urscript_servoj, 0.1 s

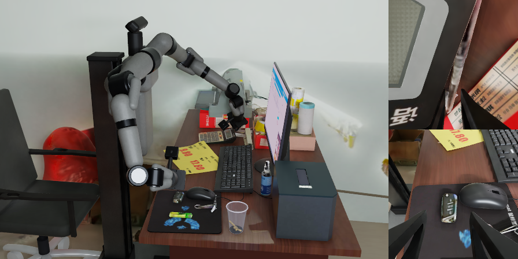R joints -36 87 -88 -71 54 -72 -69, 183 -355 118, 7 88 -47, 100 -8 0, 47. L joints -40 60 -56 -77 -62 -27 -68, 396 475 17, -8 54 -83, -61 64 47, 17. Camera 381 -1758 823, -9 94 -34, 100 9 0
servoj([-0.6258, 1.5177, -1.5424, -1.2420, 0.9378, -1.2601, -1.1956]) # right
rq_move(121) # right
servoj([-0.6902, 1.0455, -0.9742, -1.3380, -1.0763, -0.4796, -1.1882]) # left
rq_move(208) # left

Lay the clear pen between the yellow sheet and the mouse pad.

rq_move(119) # right
servoj([-0.6885, 1.0381, -0.9734, -1.3309, -1.0767, -0.4850, -1.1924]) # left
rq_move(242) # left
